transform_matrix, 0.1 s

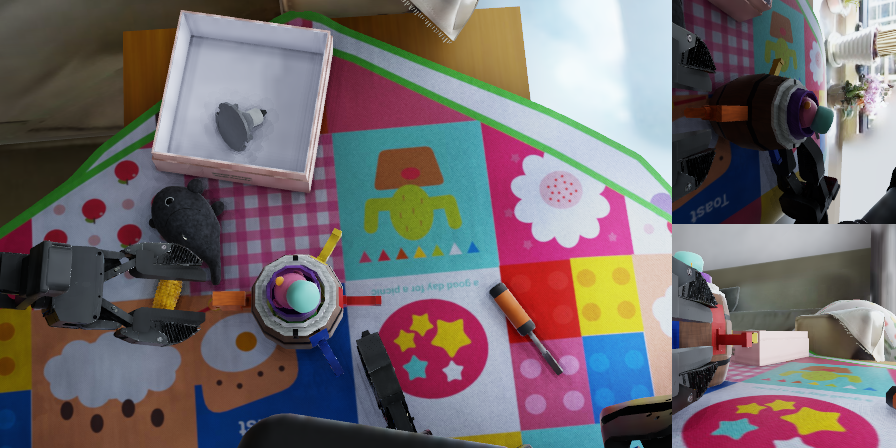R 251 -30 63, 96 27 0, 0 -1 -100, 22. L 318 158 87, -8 -88 -47, -100 8 0, 36. Camera 144 16 1115, 23 -2 -97, -9 -100 0
right matrix: 0.269 0.000 0.963 0.251 -0.963 -0.014 0.269 -0.030 0.013 -1.000 -0.004 0.063; gripper: 0.022
left matrix: -0.036 -0.996 -0.076 0.318 -0.471 0.084 -0.878 0.158 0.882 0.004 -0.472 0.087; gripper: 0.036

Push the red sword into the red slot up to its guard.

right matrix: 0.269 -0.002 0.963 0.236 -0.963 -0.015 0.269 -0.035 0.014 -1.000 -0.006 0.075; gripper: 0.023
left matrix: -0.036 -0.996 -0.079 0.317 -0.472 0.087 -0.877 0.165 0.881 0.006 -0.473 0.103
